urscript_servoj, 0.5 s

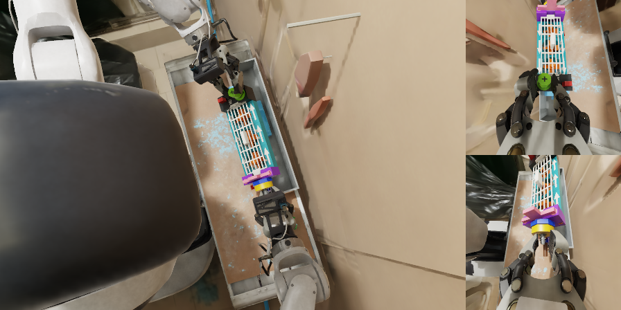R joints -26 -33 5 -111 -37 -33 13, 317 -17 181, -1 87 -49, 100 2 2, 21. L joints -85 -17 121 -118 70 -7 37, 298 248 224, 31 -81 -50, -87 -3 -49, 23. Camera 216 -62 1056, 5 18 -98, 97 -25 0
servoj([-0.4451, -0.5675, 0.0851, -1.9333, -0.6530, -0.5780, 0.2238]) # right
rq_move(211) # right
servoj([-1.4760, -0.3029, 2.1135, -2.0532, 1.2238, -0.1255, 0.6495]) # left
rq_move(207) # left

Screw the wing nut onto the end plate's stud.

servoj([-0.3853, -0.4917, 0.1078, -1.9892, -0.9947, -0.7113, 0.1426]) # right
rq_move(255) # left
